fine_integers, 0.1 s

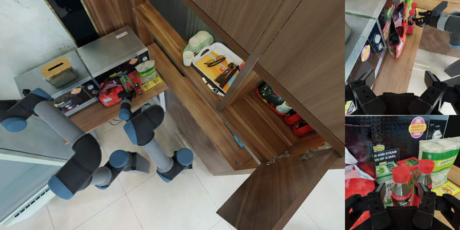R 543 202 187, 94 5 -35, 5 -100 0, 56. L 307 562 428, 45 -43 -79, -70 -72 -1, 85. Camera -135 -132 1312, 37 -1 -93, -3 -100 0
54295,20156,18742,-25563,-712,-17734,5610,30671,56232,42809,25587,-10411,8855,8490

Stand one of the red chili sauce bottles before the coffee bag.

50226,15124,21871,-26336,774,-17723,5607,30673,56230,42821,25594,-10428,8864,8491
